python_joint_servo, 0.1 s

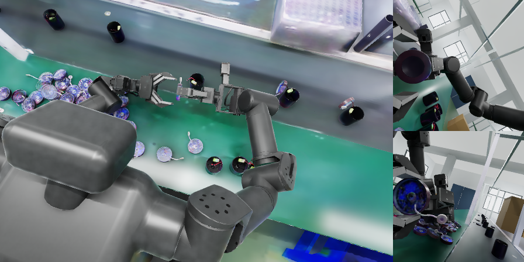R joints -38 -30 41 -74 -72 63 64, 388 -18 163, -22 97 7, 31 14 -94, 60. L joints -15 26 -36 -75 20 -46 -52, 383 4 164, 10 -98 16, -89 -17 -43, 81. Camera 54 -190 921, 28 9 -96, 34 -94 1
right.servo_j([-0.658, -0.523, 0.723, -1.288, -1.252, 1.100, 1.118])
right.gripper.move(0.060)
left.servo_j([-0.265, 0.456, -0.634, -1.307, 0.349, -0.801, -0.910])
left.gripper.move(0.081)

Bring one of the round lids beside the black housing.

right.gripper.move(0.020)
left.servo_j([-0.273, 0.444, -0.638, -1.300, 0.336, -0.793, -0.903])
left.gripper.move(0.080)
